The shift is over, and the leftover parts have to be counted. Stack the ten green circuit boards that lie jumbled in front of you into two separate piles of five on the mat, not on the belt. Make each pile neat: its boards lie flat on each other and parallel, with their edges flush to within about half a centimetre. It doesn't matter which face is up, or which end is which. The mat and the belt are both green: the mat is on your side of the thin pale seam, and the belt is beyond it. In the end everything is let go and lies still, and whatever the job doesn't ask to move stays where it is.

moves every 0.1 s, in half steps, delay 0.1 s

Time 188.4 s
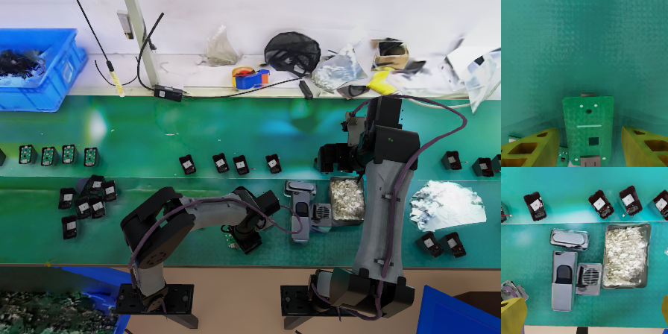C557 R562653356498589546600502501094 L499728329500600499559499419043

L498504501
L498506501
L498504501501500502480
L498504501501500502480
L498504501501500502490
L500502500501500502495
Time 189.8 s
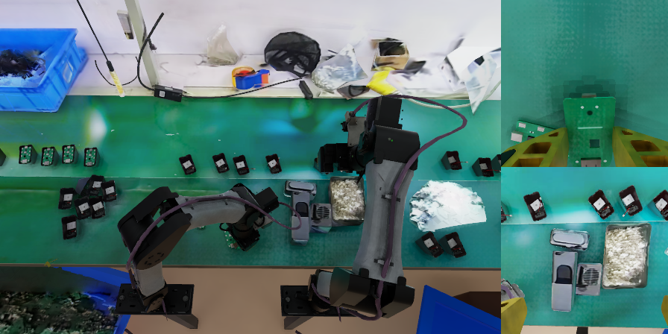C557 R562653356498589546600502501094 L498723331500600498564499423029

L388426567507412490500
L379454564504410493500
L396502542498432499500
L417530530494454502500
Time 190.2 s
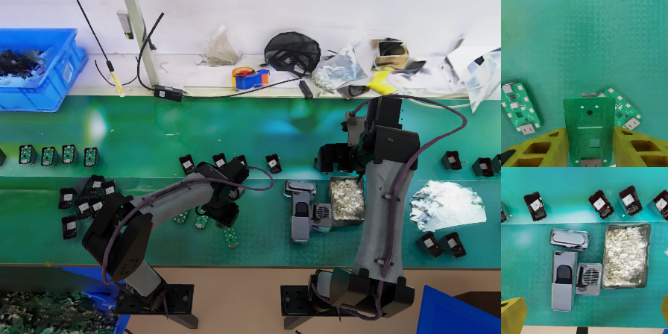C557 R562653356498589546600502501094 L481712343505600505591498458029

L451536516496476501500
L473532516500490500500
L494518514
L501508512
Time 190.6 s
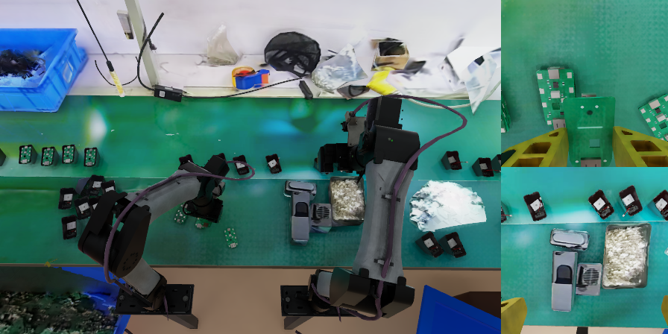C557 R562653356498589546600502501094 L471718345502600501596498473029

L504500507
L503500503
hold
hold
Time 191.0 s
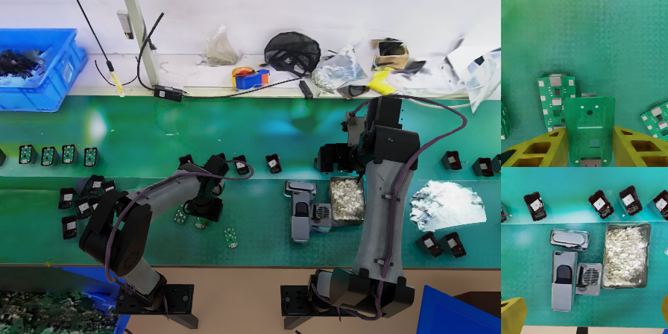C557 R562653356498589546600502501094 L471718346503600503596498473030

L490504503
L479506506
L467516509
L462522513
L474528512
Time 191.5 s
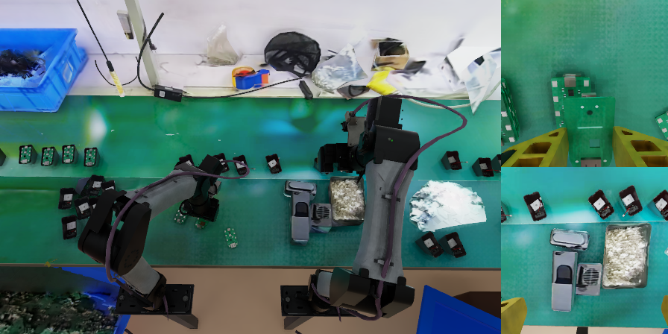C557 R562653356498589546600502501094 L467720347502600502597498474030

L488530510501506498500
L502526508501506498500
L506518507503506497500
L506508507
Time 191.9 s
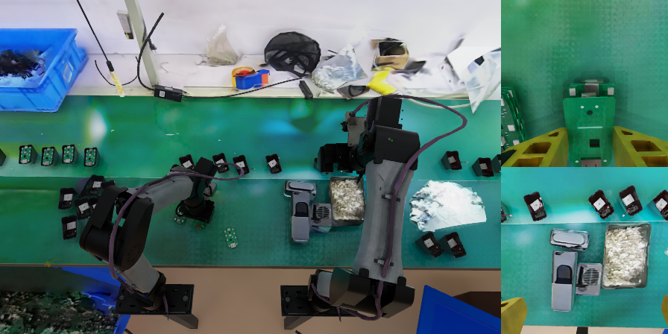C557 R562653356498589546600502501094 L464725348502600501596499473030

L504504505
L504500505
L503500503
hold
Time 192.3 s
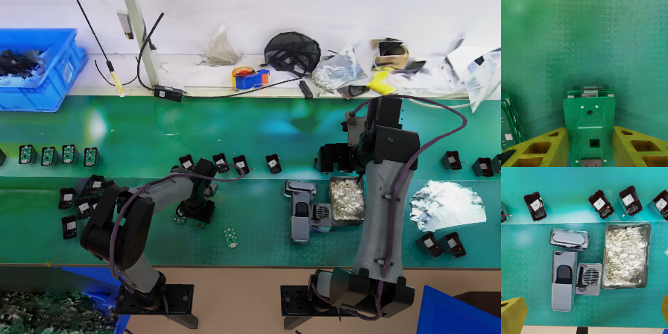C557 R562653356498589546600502501094 L464726348502600503596498472030

hold
hold
L502500499499500498523
L502500499499500498523
L502500499500500500514
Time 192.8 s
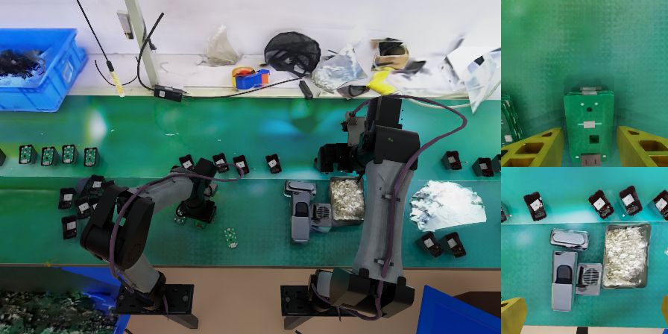C557 R562653356498589546600502501094 L465726348503600503596498472044

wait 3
L500486500
L498474501
L512448492499486504500
L529422485502470506500
L561420472504446505500
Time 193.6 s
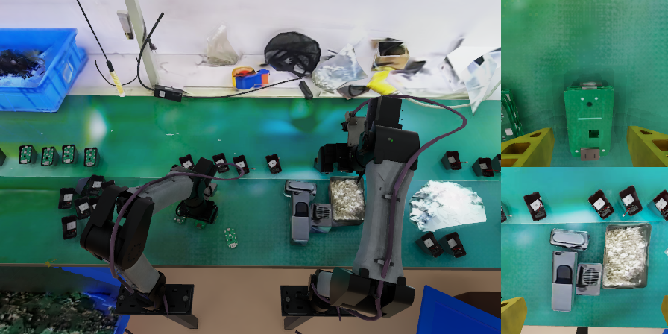C557 R562653356498589546600502501094 L466722348502600501597498476051

L582432452504424505500
L595458438497414503500
L598474435491408498500
L574498446494426500500
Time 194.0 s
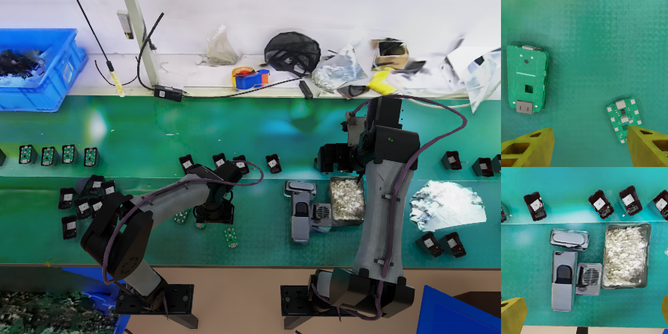C557 R562653356498589546600502501094 L480715340502600502600498500051

L553522452492446502500
L529528465495466504500
L520526476497480503500
L506516492500484500500
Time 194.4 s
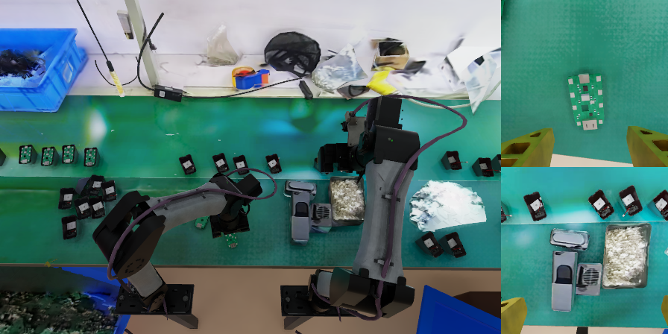C557 R562653356498589546600502501094 L489718333501600499597500524051

L497506505500486500500
L493502506500490500500
L495500504501494502500
L496500501
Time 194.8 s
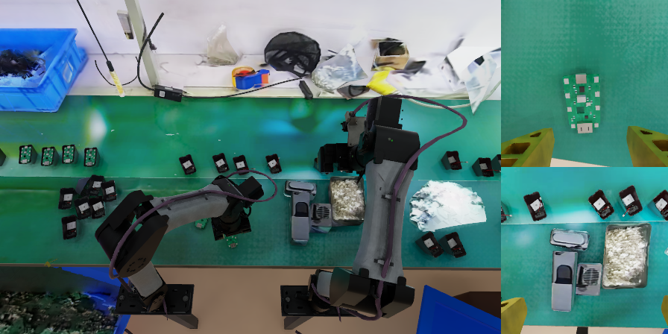C557 R562653356498589546600502501094 L490719333501600500596499527051

L496500499
L496500499
L496500499
L496500499
L496500499
L496500499
L496500499
L496500499
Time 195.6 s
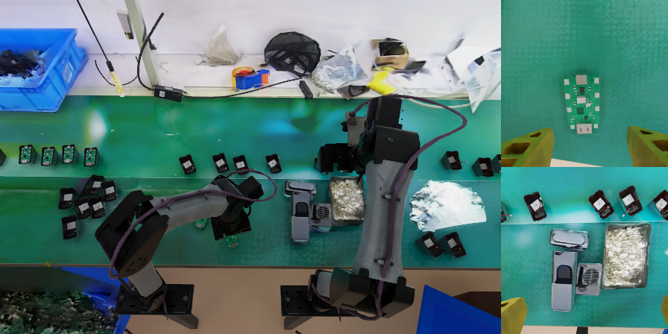C557 R562653356498589546600502501094 L490719333501600500596499529051

L496500499
L496500499
hold
hold
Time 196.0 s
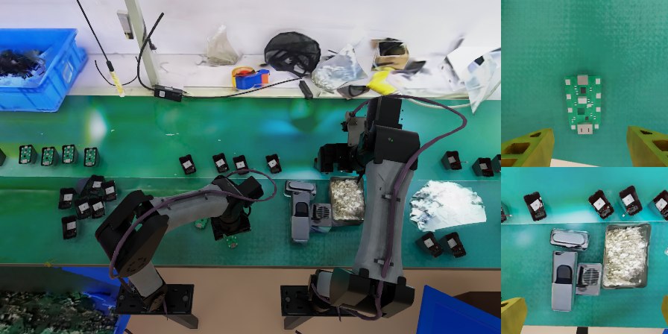C557 R562653356498589546600502501094 L489719333501600500596500529051

hold
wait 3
L500508500
L498518499
L496528499
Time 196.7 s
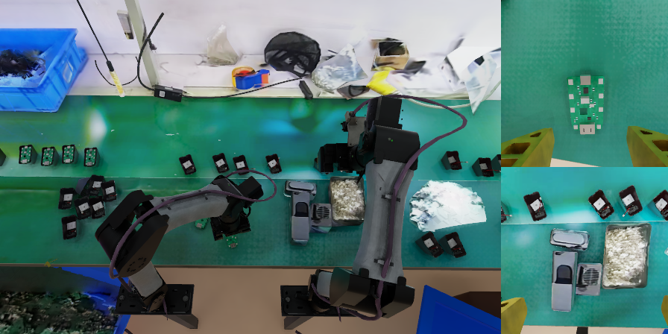C557 R562653356498589546600502501094 L489720333500600499596500529051

L496534501
L501532504
L507528509
L507522510503500495500
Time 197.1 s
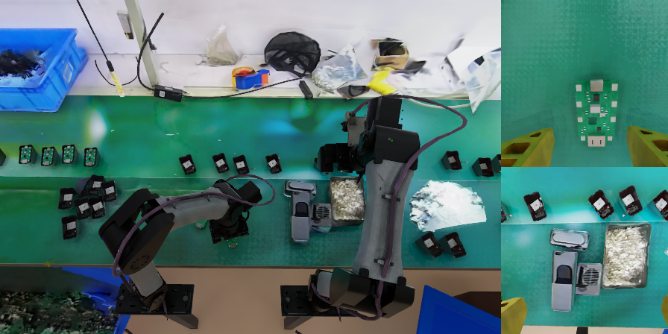C557 R562653356498589546600502501094 L488725332498600498596502529051

L507518510503500495500
L507516509503500495491
L504514505503500495491
L504512505503500495495
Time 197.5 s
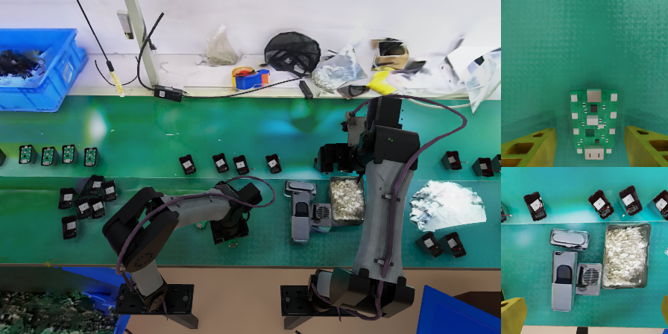C557 R562653356498589546600502501094 L488727332499600498596502529045

L504510505
L504508507
L504506505
L504504505
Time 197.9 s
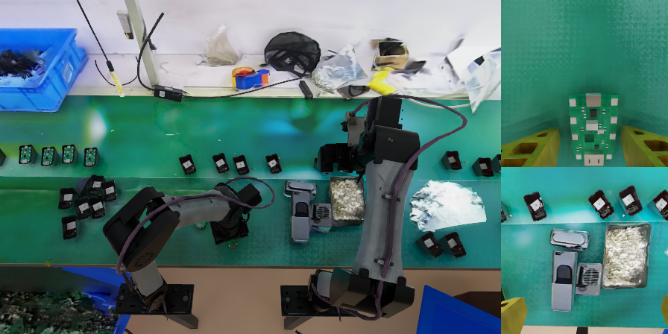C557 R562653356498589546600502501094 L488728333499600499596501529043

L503504503
L501504504
L501504504
L503504503
L501504504
L501504504
L501504504
L501504504
L501504504
hold
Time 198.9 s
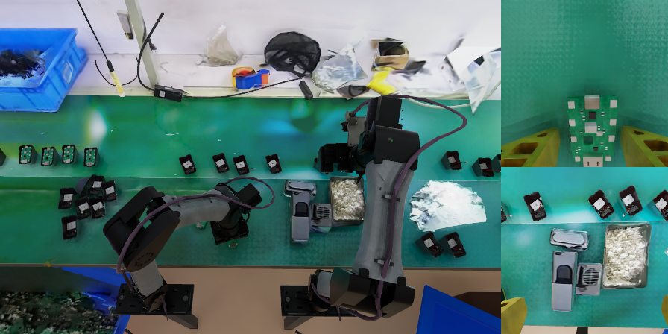C557 R562653356498589546600502501094 L488728333500600499596500529043

hold
hold
L500502500500500500481
L499502498500500500481
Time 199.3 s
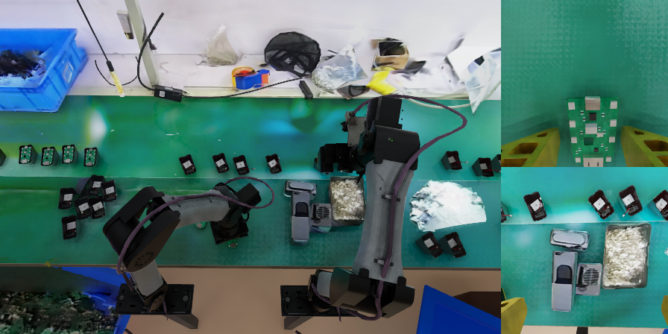C557 R562653356498589546600502501094 L488728333500600499596500529039

L499502498500500500490
L499502498498500501495
L499502498498500501495
L499502498498500501495
L499492498498500501505
L499482498
L498454501501508502500
L497428505502516501500
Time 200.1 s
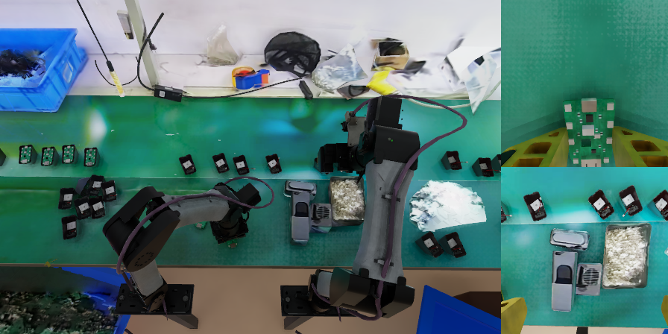C557 R562653356498589546600502501094 L488728333500600499596500529029

L474402526505544503500
L452386549509568502500
L422414562504584507500
L407448562501596512500
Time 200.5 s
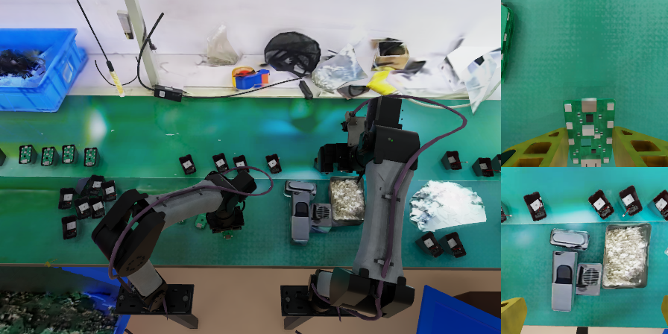C557 R562653356498589546600502501094 L483716340501600502600499508029

L427488542496580507500
L454508528494560500500
L482514516495540495500
L494518508496526495500
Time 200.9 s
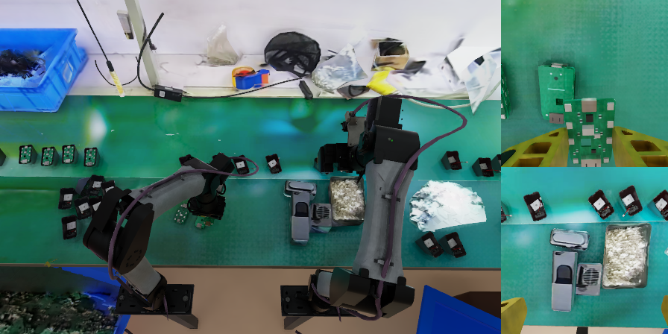C557 R562653356498589546600502501094 L471716346497600499598503479029

L503510503499516496500
L509502504501510496500
L511496503501506496500
L511496501
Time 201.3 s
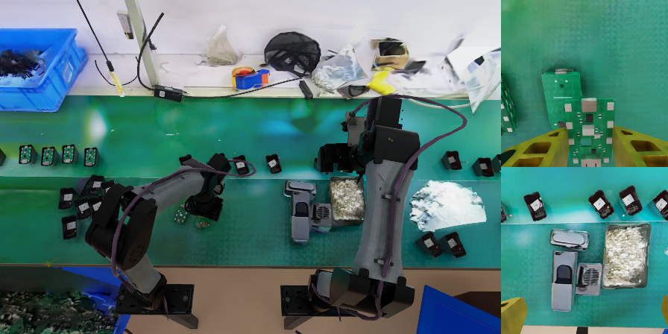C557 R562653356498589546600502501094 L470718346497600498596502473029

L511494501
L510496499
L510494499
L510494499
L510494499
L510494499
L510494499
L509494502
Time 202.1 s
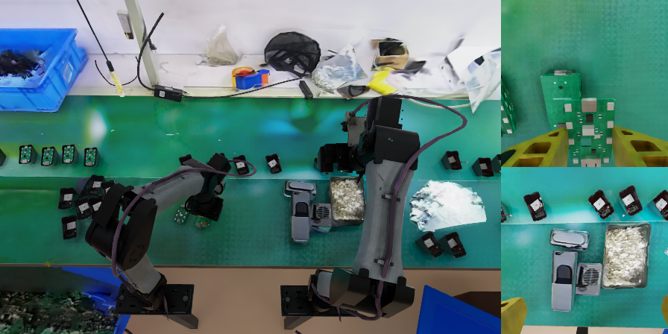C557 R562653356498589546600502501094 L470718346497600498596502473029

L507494502
L505494505
L505494505
L505494505
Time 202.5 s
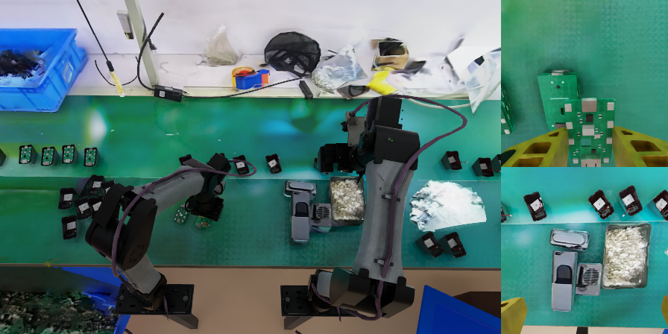C557 R562653356498589546600502501094 L471718346498600498596501472029

L505494505
L505494505
L505494505
L504494505
L504494505
L504494505
L505494505
L505494505
L504494505
L494498508
L482502511
L471514515
L458524514
L467532507
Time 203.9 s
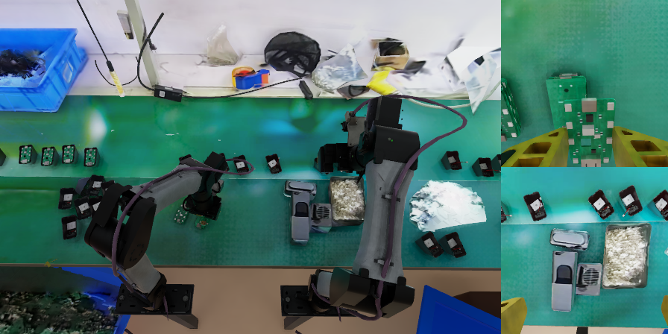C557 R562653356498589546600502501094 L467719348499600498596500473029

L480536504
L493530504
L497526503
L497516503
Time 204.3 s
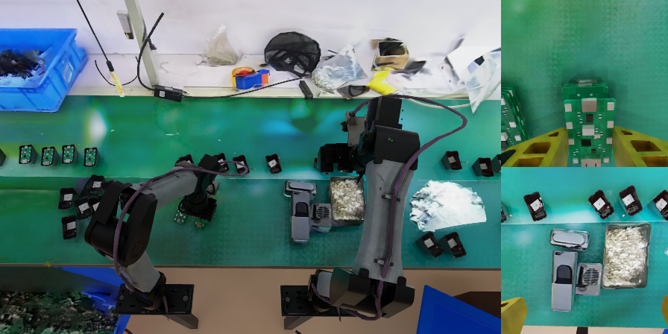C557 R562653356498589546600502501094 L465723348499600498596500472029

L496510501
L496508499
L495508495
L495508495
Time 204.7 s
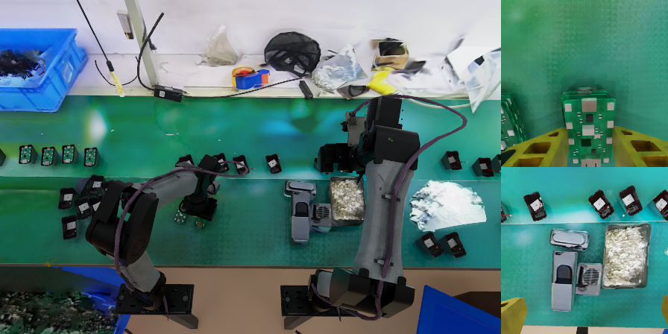C557 R562653356498589546600502501094 L466724349499600499596500471029

L493508496
L493506496
L493506496
L494506493
L494506493
L494506493
L494506493
L495506495
L495506495
L495504497
L496504499
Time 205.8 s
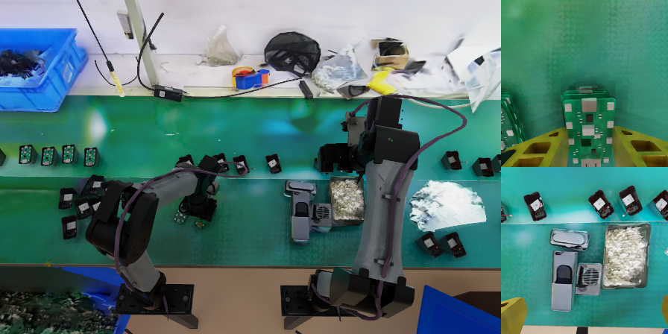C557 R562653356498589546600502501094 L465724348499600499596500471029

L496504499
L498504499
L498504499
L498504499
hold
L498502499
hold
L498502501500500500523
L498500501500500500523
L498500501500500500514
hold
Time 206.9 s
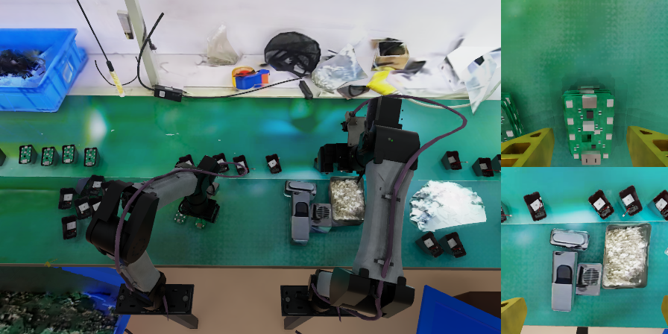C557 R562653356498589546600502501094 L465725348499600498596500472051

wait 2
L498482499
L498464499
L490422503
L486382510
L469370517505500496540
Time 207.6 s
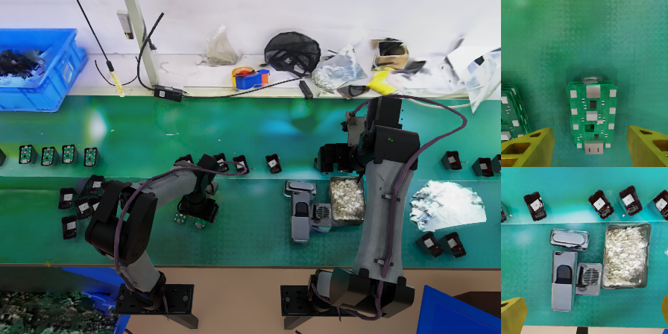C557 R562653356498589546600502501094 L464719349499600498596500472051

L455386509504500499540
L452424493496502501524
L463448486494504502500
L480464489496506501500
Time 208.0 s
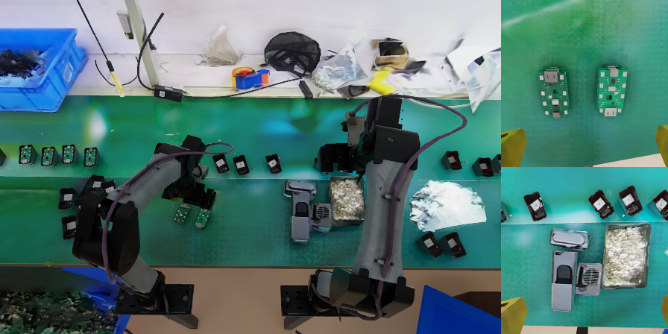C557 R562653356498589546600502501094 L457706352500600499597500474093

L492470494
L499474498
L502474501506502498500
L504474505506502498500
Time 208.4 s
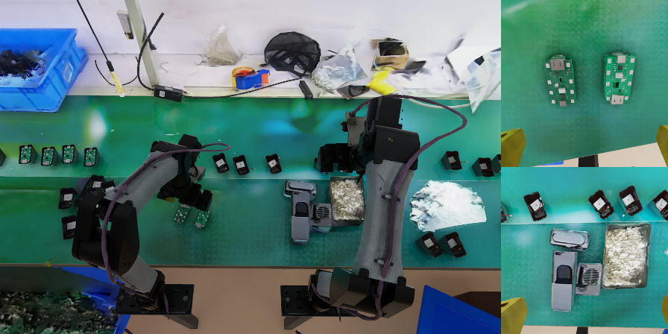C557 R562653356498589546600502501094 L456705350499600496596500472093

L504474505508500498500
L504474505508500498500
L504476505508500498500
L504476505508500498500
L504476505508500498500
L504476505508500498500
L504476505508500498500
L504478505506500498500
L503486503
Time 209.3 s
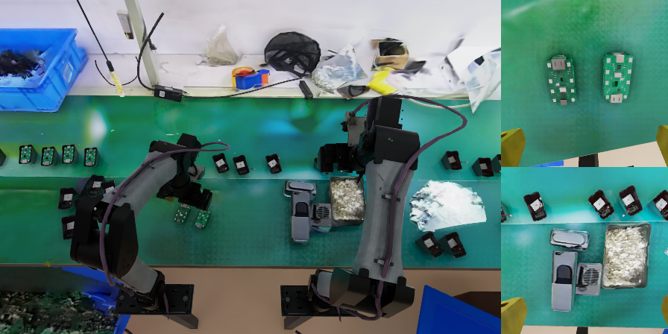C557 R562653356498589546600502501094 L456703351500600499596500472093

L502496501
hold
hold
hold
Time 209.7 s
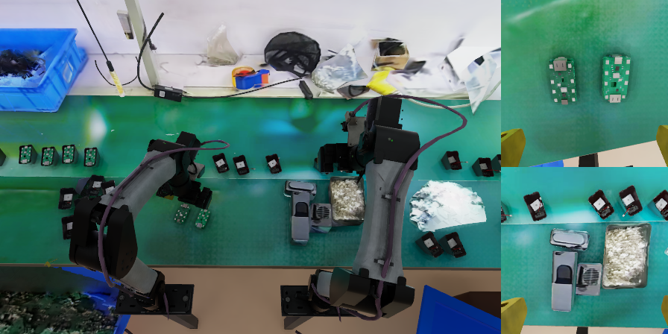C557 R562653356498589546600502501094 L456702351500600500596500472093

hold
hold
hold
hold
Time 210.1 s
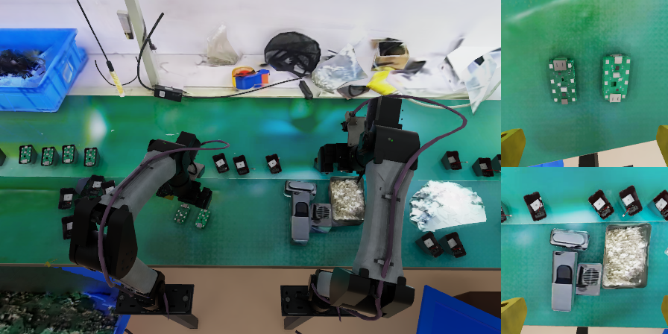C557 R562653356498589546600502501094 L456702351500600500596500472093

hold
hold
hold
hold
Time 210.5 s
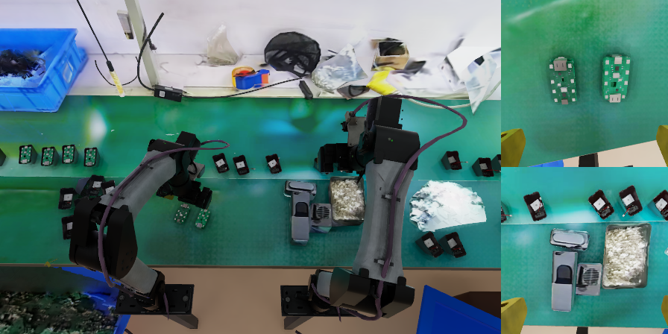C557 R562653356498589546600502501094 L456702351500600500596500472093

hold
hold
